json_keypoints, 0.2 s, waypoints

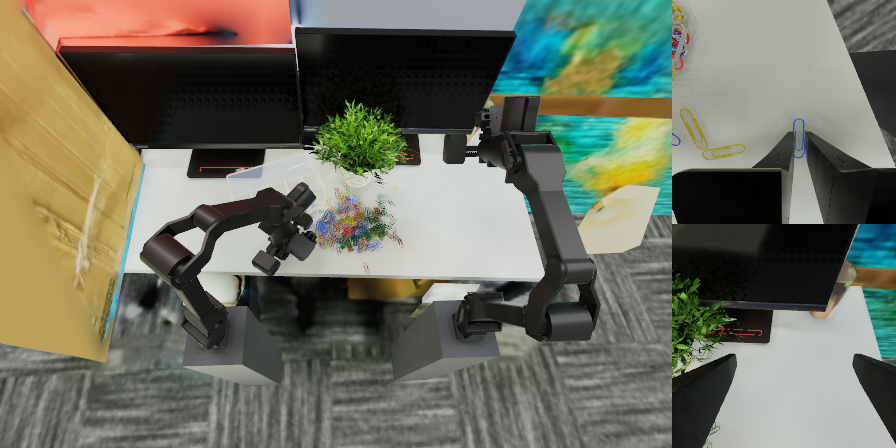R 355 -312 273, 75 -2 -67, 0 -100 2, 86. L 212 144 12, -1 1 -100, -83 55 1, 6. Camera -172 34 890, 47 -3 -88, -3 -100 2
{"right": {"points": [266.0, -310.1, 352.6, 355.6, -259.1, 271.5, 355.4, -364.8, 273.8]}, "left": {"points": [212.4, 142.6, 131.9, 200.7, 151.1, 12.1, 222.6, 136.5, 11.8]}}

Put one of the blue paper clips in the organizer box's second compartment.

{"right": {"points": [266.0, -310.1, 352.5, 355.5, -259.1, 271.3, 355.3, -364.9, 273.6]}, "left": {"points": [212.7, 142.5, 140.9, 202.0, 150.1, 21.0, 221.4, 137.4, 20.8]}}
